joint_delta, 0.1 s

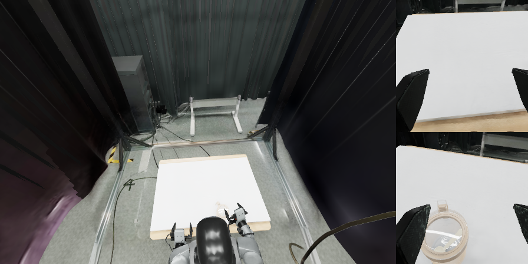R joints 35 -14 0 -43 11 20 15, 223 -155 199, 92 26 -30, 28 -96 2, 82. L joints 58 19 -12 -45 -6 -3 1, 163 142 192, 95 -13 -30, -13 -99 3, 82. Camera -66 50 1189, 69 -4 -72, -9 -100 -3

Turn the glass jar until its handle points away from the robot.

R487437436613561393635500
